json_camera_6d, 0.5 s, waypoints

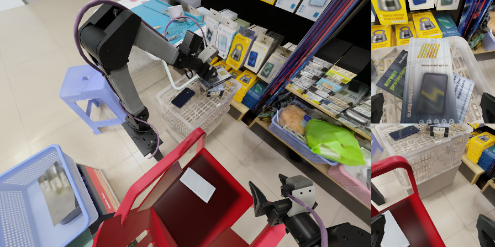R 235 169 384, -18 -53 83, 98 -19 9, 88. L 121 -271 670, 71 -6 70, 51 73 -45, 89. Camera 1044, 0 -47 -88
{"right": {"position": [0.235, 0.169, 0.384], "rotation": [-0.114, -0.828, -0.549, 0.978, -0.192, 0.086], "gripper": 0.088}, "left": {"position": [0.121, -0.271, 0.670], "rotation": [0.485, -0.675, -0.556, 0.508, 0.735, -0.450], "gripper": 0.089}}

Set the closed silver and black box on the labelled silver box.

{"right": {"position": [0.235, 0.169, 0.384], "rotation": [-0.114, -0.827, -0.551, 0.978, -0.192, 0.086], "gripper": 0.090}, "left": {"position": [0.124, -0.283, 0.661], "rotation": [0.454, -0.658, -0.601, 0.505, 0.746, -0.434], "gripper": 0.090}}
